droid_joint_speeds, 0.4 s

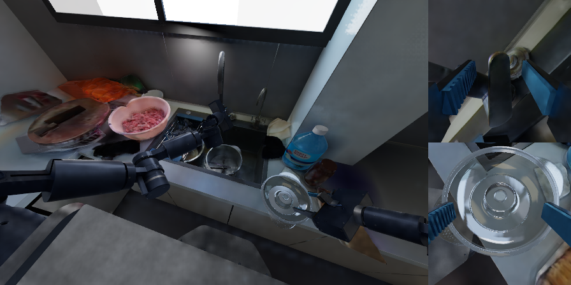R joints 142 -42 16 133 47 -63 -152, 414 -240 102, 34 48 -81, 81 -59 -1, 88. L joints -127 -111 124 -44 44 40 -11, 828 160 109, 88 -7 -47, -40 -63 -66, 46. Torso joints 503. Base. Head 17 50. Camera 149 24 661, 61 20 -77, 30 -95 -1

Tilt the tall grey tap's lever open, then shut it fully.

[0.00, 0.00, 0.00, 0.00, 0.00, 0.00, 0.00, 0.04, 0.31, 0.04, 0.08, -0.78, -0.16, 0.40, 0.41, 0.50, 0.000, 0.000, 0.000, 0.000, 0.00, 0.00]
